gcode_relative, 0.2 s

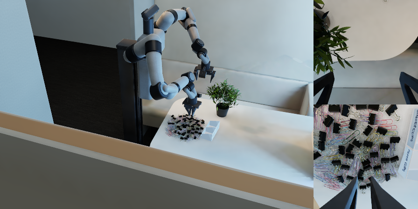R 327 -60 114, 0 2 -100, 99 -15 0, 17. L 341 192 224, -2 2 -100, -100 -3 2, 89. Base. Camera 642 -1595 1248, -27 78 -56, 94 33 0

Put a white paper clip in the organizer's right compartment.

T1 G91 G1 X-9.0 Y-9.1 Z-19.4 A-0.3 B-0.5 C-2.5 S18.4
